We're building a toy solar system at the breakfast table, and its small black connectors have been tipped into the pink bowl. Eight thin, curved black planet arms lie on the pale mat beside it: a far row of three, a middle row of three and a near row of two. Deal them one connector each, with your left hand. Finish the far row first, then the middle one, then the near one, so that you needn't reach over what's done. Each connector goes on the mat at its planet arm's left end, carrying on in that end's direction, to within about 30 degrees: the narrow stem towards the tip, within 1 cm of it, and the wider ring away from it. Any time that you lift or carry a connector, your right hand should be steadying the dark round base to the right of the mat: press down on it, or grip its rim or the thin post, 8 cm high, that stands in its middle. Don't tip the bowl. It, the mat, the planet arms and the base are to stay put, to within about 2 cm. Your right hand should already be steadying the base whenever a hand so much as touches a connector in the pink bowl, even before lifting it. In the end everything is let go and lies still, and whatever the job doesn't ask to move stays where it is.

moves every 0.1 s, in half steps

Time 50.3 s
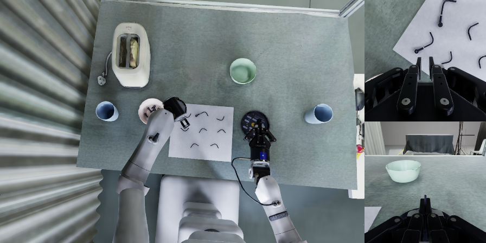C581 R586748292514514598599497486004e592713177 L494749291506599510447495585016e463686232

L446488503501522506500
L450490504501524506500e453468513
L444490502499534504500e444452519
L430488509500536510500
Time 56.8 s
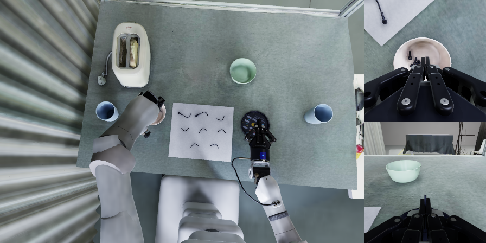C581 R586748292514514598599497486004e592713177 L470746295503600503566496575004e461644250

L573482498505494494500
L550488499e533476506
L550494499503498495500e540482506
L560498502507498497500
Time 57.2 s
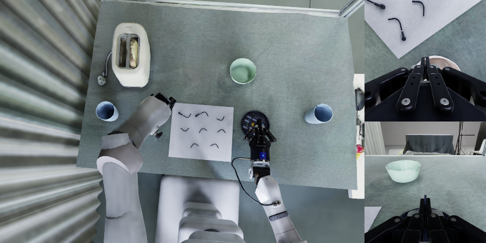C581 R586748292514514598599497486004e592713177 L482745295507600506563491577004e467641251

L573500498506496495500
L551500497503496495500
L551504497502496497500
L563508498503496495500e539506501
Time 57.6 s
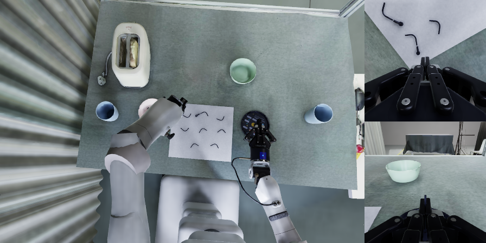C581 R586748292514514598599497486004e592713177 L494746294510599509559487579004e472641251

L575512495503496492500e544508500
L546506498
L547510497503496495500
L562512500506494492500
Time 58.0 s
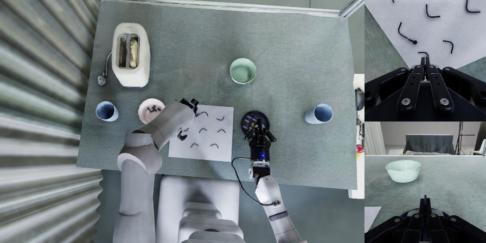C581 R586748292514514598599497486004e592713177 L506748294514598512556482581004e478643251

L558512495505496494500
L555514495505494494500
L562516495504492491500
L562518495505492489500
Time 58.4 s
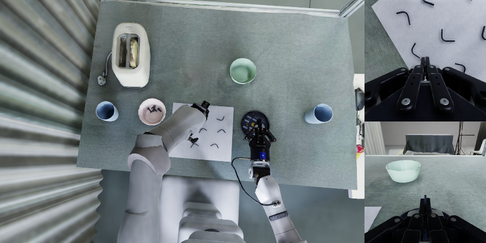C581 R586748292514514598599497486004e592713177 L518751293519597517551476583004e483648250

L555518495507490490500
L547516497505490489500
L542516496504492488500
L534514497505490489500
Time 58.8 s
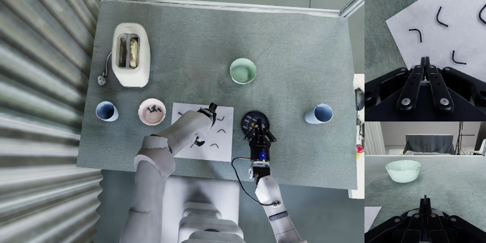C581 R586748292514514598599497486004e592713177 L527754293525594523542468585004e485652249

L532514496505490489500
L528514495505492489500e486530495
L525514496505492489500e482532494
L518516496501492488500
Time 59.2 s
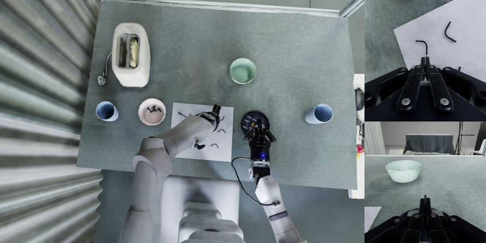C581 R586748292514514598599497486004e592713177 L533757293531591528535461585004e484657248

L512516497500494493500
L510512500502496497500
L508512499
L504510501
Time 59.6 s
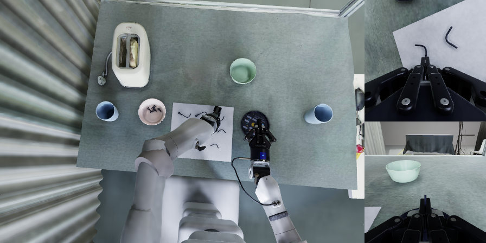C581 R586748292514514598599497486004e592713177 L535759293533590530532460586004e485661247

L503510502
L503508502e497520493
L503508500e495520494
L502510501
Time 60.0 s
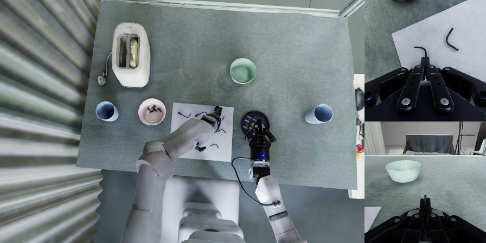C581 R586748292514514598599497486004e592713177 L535761293533590530532460586004e485664246

L499508502
hold
hold
hold
hold
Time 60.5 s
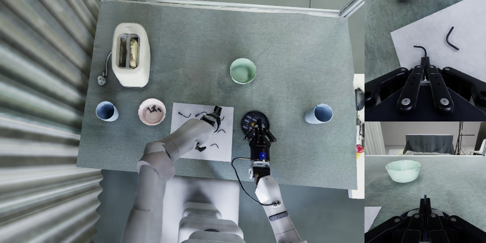C581 R586748292514514598599497486004e592713177 L535762293533590530532460586004e485665245

L502498501500500500514
L500498500500500500508
L497488498
L494478495
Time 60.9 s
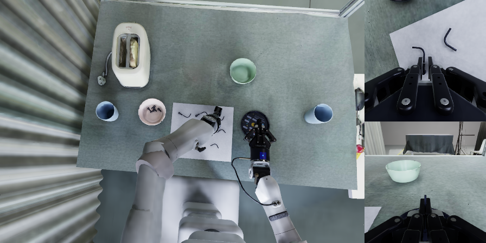C581 R586748292514514598599497486004e592713177 L535761292533590529532460586012e483663246

L466466503496490499500
L441458507490482500500
L428464515492482501500e429474510
L429472513494484501500e433484504
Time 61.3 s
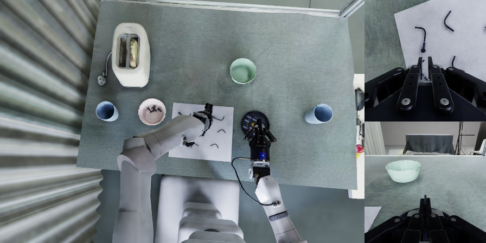C581 R586748292514514598599497486004e592713177 L524754292529592528523465591012e473657249

L428480508494484501500
L452486505496490502500
L453486508496490502500
L439488506494488501500
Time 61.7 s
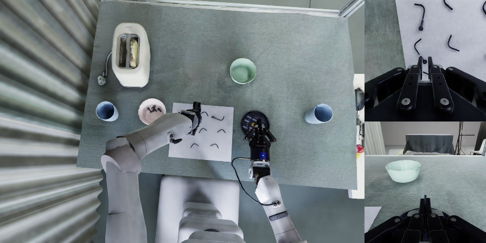C581 R586748292514514598599497486004e592713177 L513751293526593526516469594012e464654249

L425486512494486501500
L451490507496490502500
L452490505496490502500
L438490505494486501500
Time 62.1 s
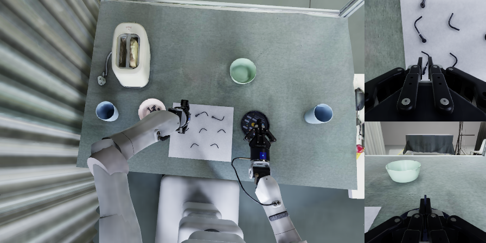C581 R586748292514514598599497486004e592713177 L501749293523594525508473596012e457652248

L430488509493484503500
L431490507492484504500
L430490509493480503500e462496488
L448494507498486503500e471500489
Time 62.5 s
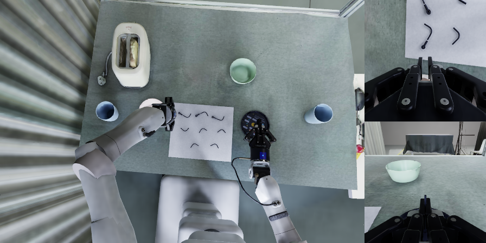C581 R586748292514514598599497486004e592713177 L488747294519596523497478597012e450650246

L456498503495484504500
L449496503492480504500
L444496506492478504500
L449496505492478504500
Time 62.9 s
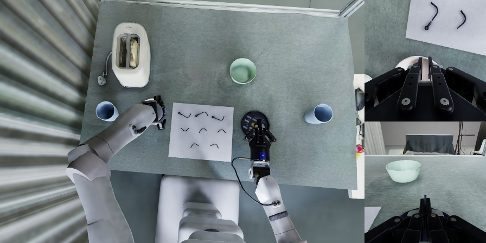C581 R586748292514514598599497486004e592713177 L478747294513597519484483597012e446650245

L458498504492476504500
L460500504494476505500
L466500503494478505500
L470500503494478505500
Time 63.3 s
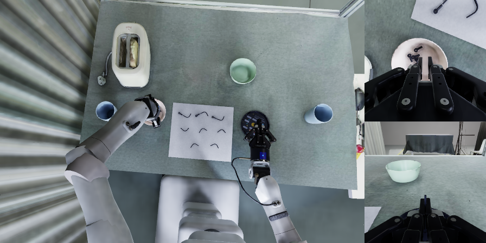C581 R586748292514514598599497486004e592713177 L470746294506599516468487594012e445650244

L474502501495478504500
L477502501495478504500
L474502501494476505500
L476502503495476506500
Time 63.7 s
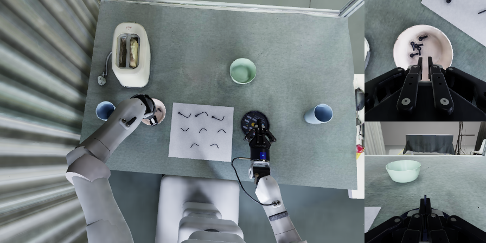C581 R586748292514514598599497486004e592713177 L465747294500599512453489588012e445651244

L490502500498488503500
L493504500498490503500
L487504501497486505500
L487504501497486505500
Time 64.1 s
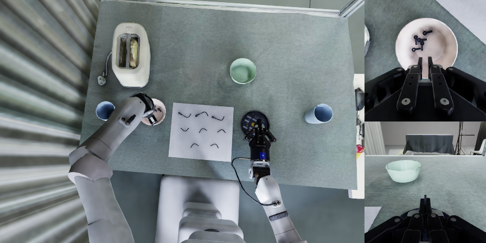C581 R586748292514514598599497486004e592713177 L463747294496599510445489583012e446652244

L493502500499492502500
L496504499499494502500
L493508500499494502500
L493510500499492502500
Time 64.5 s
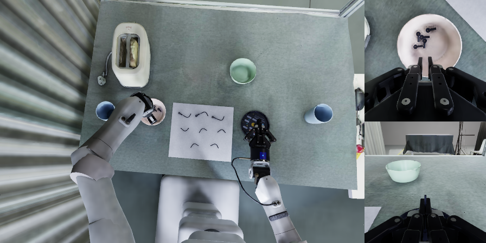C581 R586748292514514598599497486004e592713177 L462748294495599509441489580012e447653244

L493508500499492502500
L497504500
hold
hold
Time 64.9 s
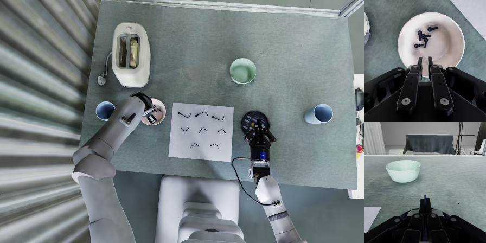C581 R586748292514514598599497486004e592713177 L461749294494599509439489579012e448655244

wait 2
L500522500
L499540502
L500532497
L500528497
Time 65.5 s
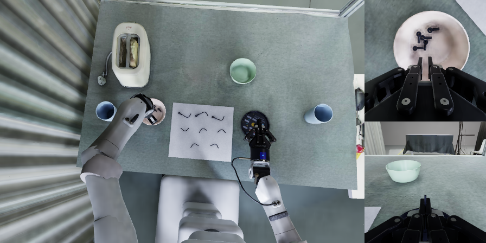C581 R586748292514514598599497486004e592713177 L461755295494599509439489578012e451659244

L497530500
L500526497
L498520499
L500518500
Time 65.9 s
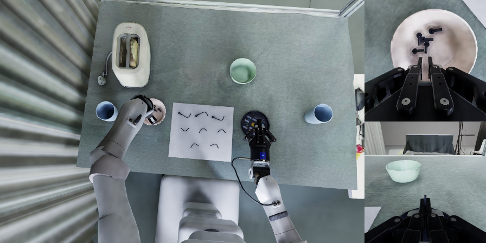C581 R586748292514514598599497486004e592713177 L461759295494599509439489578012e454663244

L501514498
L501510498
L500510500
L498508499
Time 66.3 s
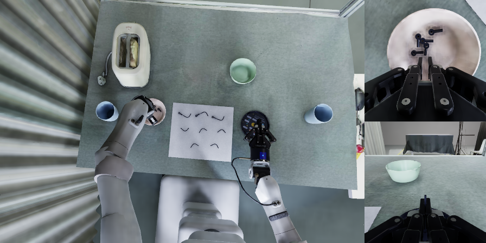C581 R586748292514514598599497486004e592713177 L461761295494599509439489578012e456665243

L498504499
L503502502
L508502503
L509500504
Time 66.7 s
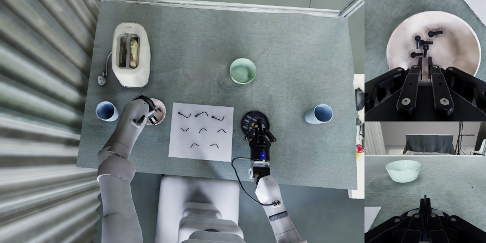C581 R586748292514514598599497486004e592713177 L461762295494599509439489579012e457666243

L509500504
L506500502498502499495
L503502500498502499495
L500500500500500500495
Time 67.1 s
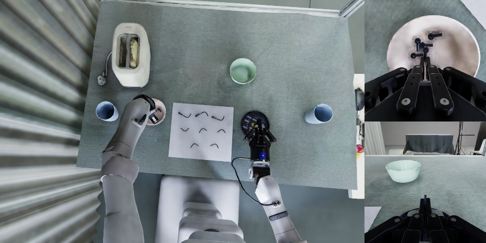C581 R586748292514514598599497486004e592713177 L462762296494599508440490579005e459667243

L503500500500500500495
hold
hold
hold
L500500500500500500508
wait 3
L500490500
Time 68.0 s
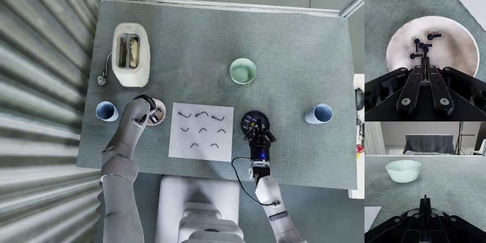C581 R586748292514514598599497486004e592713177 L463762295494599508440490579004e458666244

L500482500
L499460502
L500446500
L503444502503484495500
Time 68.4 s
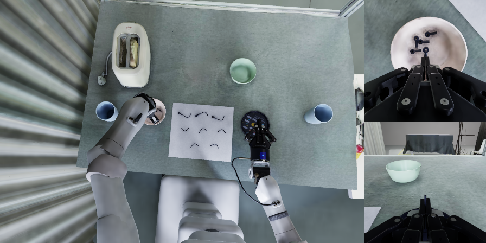C581 R586748292514514598599497486004e592713177 L463754295494600508438490578004e452659244

L507452500504466491500
L516462492504462491500
L524470487504464491500
L532480483501464488500
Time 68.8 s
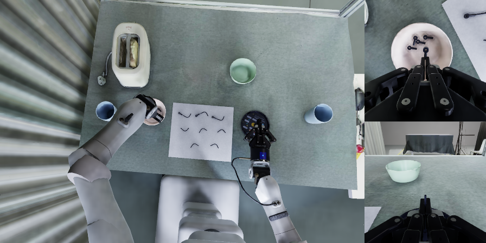C581 R586748292514514598599497486004e592713177 L469747292499600510418493557004e445654243

L534486483500462490500
L536494481500464490500
L537500480500464490500e485518490
L535506478500464490500e487524488
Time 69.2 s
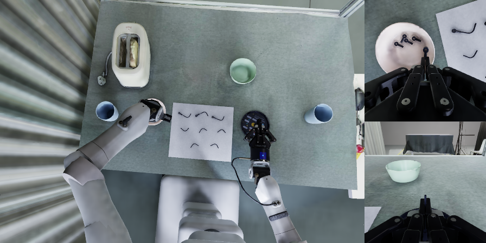C581 R586748292514514598599497486004e592713177 L478746289503599510405500532004e442655242

L537508475498464489500
L536510477498464489500
L537512480498464489500
L535516478495464489500
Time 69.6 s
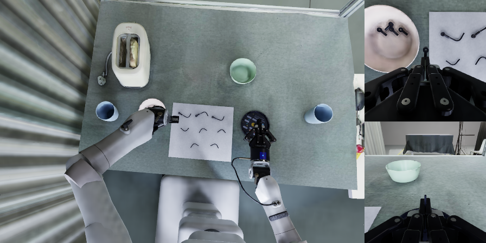C581 R586748292514514598599497486004e592713177 L486747285508599511400508505004e441660240

L536518477497464488500
L535518478497464488500
L531520478494464488500
L527520483494464488500
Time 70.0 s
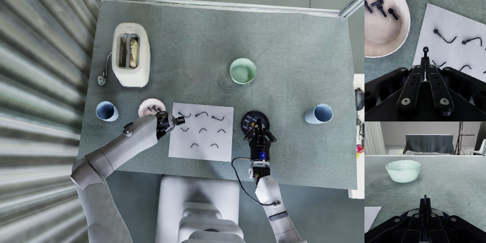C581 R586748292514514598599497486004e592713177 L494750282514598511404516477004e442667237

L524520483494464488500
L520520485494464488500
L518520486494464488500
L511520488491464489500
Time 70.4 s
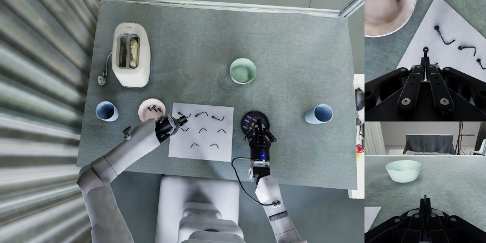C581 R586748292514514598599497486004e592713177 L499753281520597511416523452004e442675233

L510518490491464489500
L507516493492464487500
L507518490490464486500e499518484
L500518493491470491500e499508492
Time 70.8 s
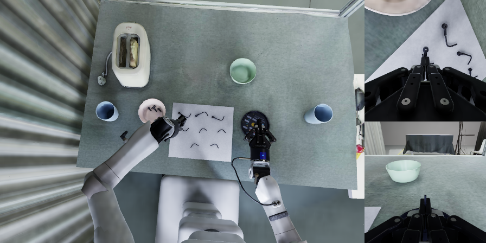C581 R586748292514514598599497486004e592713177 L502755280526596511434527430004e443681229

L497516498495478494500
L500516500496488495500
L501516498
L503512500e504484515
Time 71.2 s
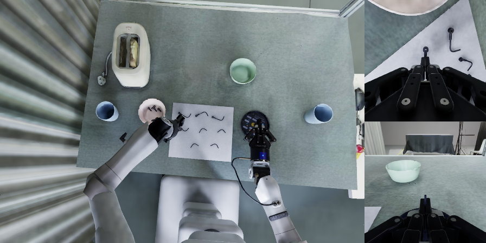C581 R586748292514514598599497486004e592713177 L503758280529595511440527424004e444682228

L503510500e500480517
L494506508
L497506505
L500504500
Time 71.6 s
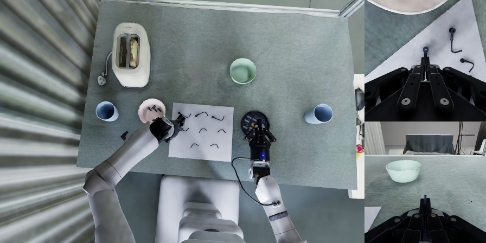C581 R586748292514514598599497486004e592713177 L503759281528595511440527424004e444680230

Le500492507
Le500490507
L495500504
hold
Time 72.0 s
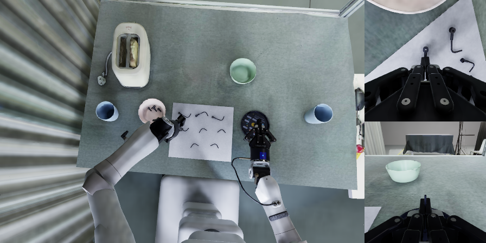C581 R586748292514514598599497486004e592713177 L503760281528595511440527425004e444679231

hold
hold
hold
hold
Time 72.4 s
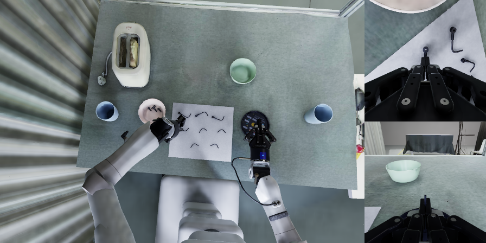C581 R586748292514514598599497486004e592713177 L503760280528595511440526425004e444679231

hold
L499500502500500500514
L500500500500500500507
L497488498
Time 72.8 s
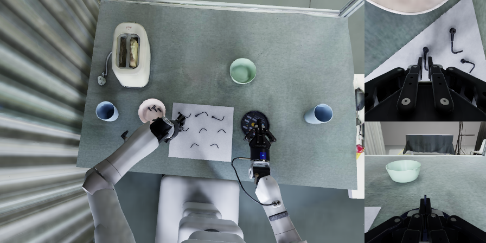C581 R586748292514514598599497486004e592713177 L502759280528595511440526425012e444678231

L494478495e484474508
L487456505501504506500e479456519
L478436514502508511500
L466438527501508508500
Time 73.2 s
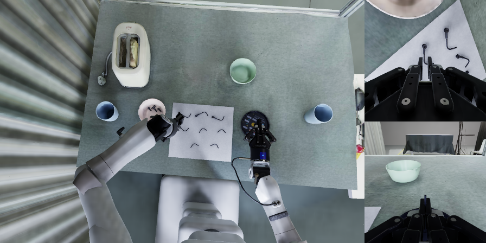C581 R586748292514514598599497486004e592713177 L499751281524596510436524427011e440671234

L451454534501508508500
L443472535501508508500e491442523
L444484534501510508500e498444523
L446490535502510511500
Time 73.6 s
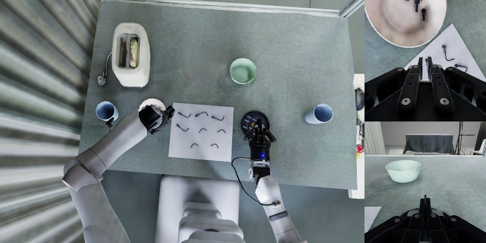C581 R586748292514514598599497486004e592713177 L488746287519598508430520431011e439661238

L456494530500508510500
L466498523499508509500
L470500521499510509500
L474502519499510509500
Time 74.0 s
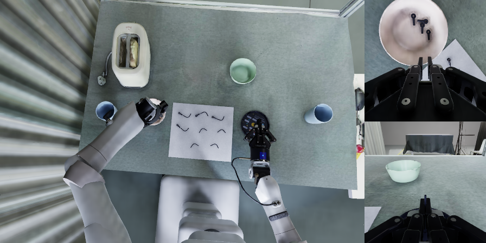C581 R586748292514514598599497486004e592713177 L480746291513599506425514436011e441658240

L477502515499510509500e520480517
L481502513499510509500e521480515
L480500515500510510500
L483502513499510509500
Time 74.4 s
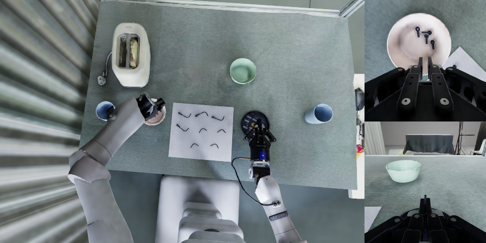C581 R586748292514514598599497486004e592713177 L475747294507600504420509441011e445655243

L483504510497510508500
L485504511498508506500
L486504510498506506500
L490504507498506506500
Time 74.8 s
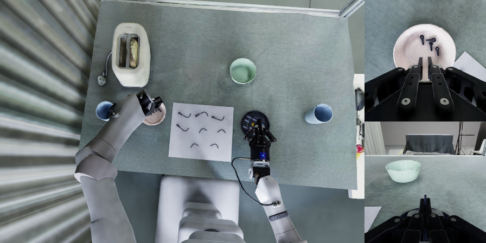C581 R586748292514514598599497486004e592713177 L471748295503600502416504445011e448655244

L497502505
L498502503500504503500
L495502504
L494502505499502502500
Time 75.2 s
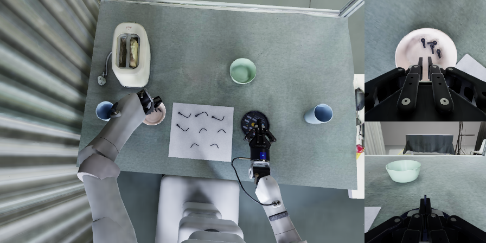C581 R586748292514514598599497486004e592713177 L470748296501600503415502447011e450656245

L491502506499504502500
L496504502
hold
hold
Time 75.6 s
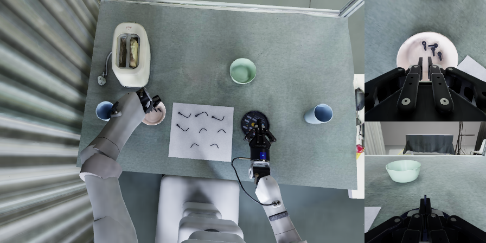C581 R586748292514514598599497486004e592713177 L469749297501600502414502448011e451656245

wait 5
L502520501
L502536501
L502536497
L502530497
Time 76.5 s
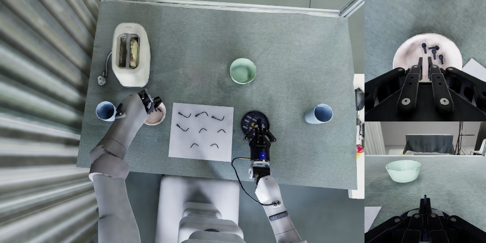C581 R586748292514514598599497486004e592713177 L469754297501600502414502449011e455661245

L501526498
L501524498
L501516498
L503512500
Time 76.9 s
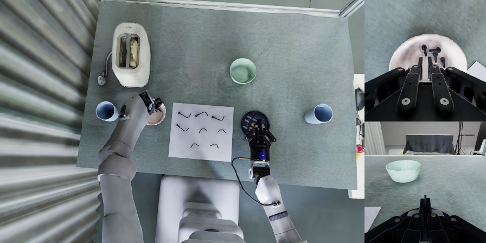C581 R586748292514514598599497486004e592713177 L469758297501600502414502449011e458665244

L502512501
L501514498
L501510498
L500508500
